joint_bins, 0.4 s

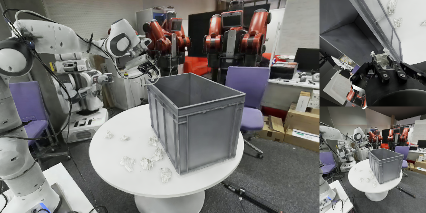R joints -9 5 4 -97 -6 134 -26, 717 -70 517, 52 -13 -85, -33 88 -33, 41. Camera 57 -757 742, 64 65 -41, 68 -73 -7

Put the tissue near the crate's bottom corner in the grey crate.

120 150 127 157 133 126 111 3
